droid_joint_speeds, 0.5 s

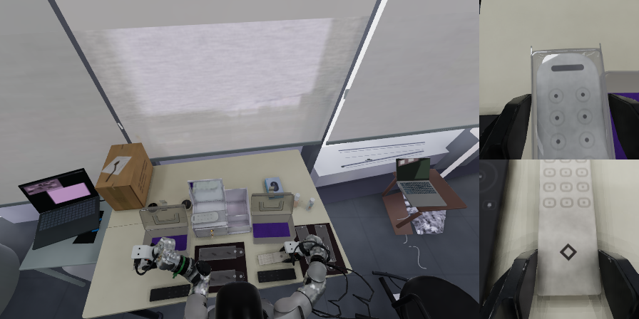R joints -45 -52 54 66 38 -42 89, 253 -212 14, -5 70 -71, 100 7 0, 44. L joints -63 9 62 -15 -13 78 78, 242 380 130, -1 70 -72, 100 3 1, 56. Camera -46 6 1071, 65 -4 -76, -7 -100 0

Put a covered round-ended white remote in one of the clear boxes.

[0.00, 0.00, 0.00, 0.00, 0.00, 0.00, 0.00, 0.66, -0.28, -0.02, 0.01, 0.54, 0.26, -0.39, -0.15, 0.51]
